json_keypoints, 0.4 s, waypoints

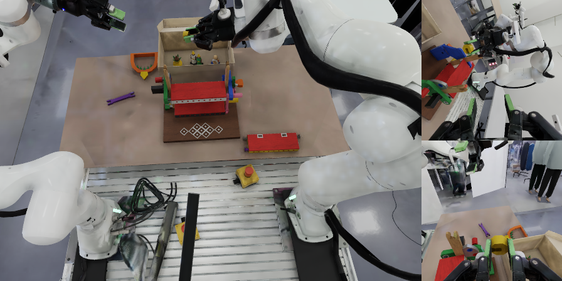R 488 11 335, 23 91 -34, 97 -21 9, 30. L 448 201 433, -27 -90 -34, -30 -26 92, 48. Camera -193 -21 939, 43 -2 -90, -7 -100 -1
{"right": {"points": [459.8, -98.1, 375.7, 463.7, 16.6, 332.7, 511.9, 6.0, 337.4]}, "left": {"points": [480.7, 309.0, 473.9, 438.3, 192.1, 464.2, 458.3, 209.5, 402.1]}}

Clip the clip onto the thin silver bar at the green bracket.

{"right": {"points": [432.2, -31.0, 396.8, 441.2, 88.3, 382.6, 460.6, 85.6, 386.6]}, "left": {"points": [480.5, 309.0, 474.0, 438.2, 192.2, 464.3, 458.1, 209.5, 402.4]}}
